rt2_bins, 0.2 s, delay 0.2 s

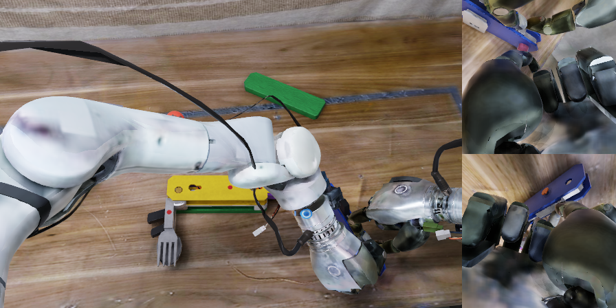R 367 -249 67, -12 23 -97, -88 -48 0, 0, tips -3 -155 237, -5 -159 236, 5 -144 145, 30 -140 147, 46 -147 132. L 337 -224 57, 29 -67 -69, -96 -23 -18, 0, tips -37 163 223, -40 169 226, -22 150 141, 1 149 140, 15 160 128. Camera 29 42 881, 57 -9 -82, -15 -99 0

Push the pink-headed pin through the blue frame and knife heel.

0 127 128 126 128 128 128 255 128 128 128 128 128 128 128 128 128 128 128 128 128 128 128 128 128 128 128 128 128 255 128 128 128 128 128 128 128 128 128 128 128 128 128 128 128
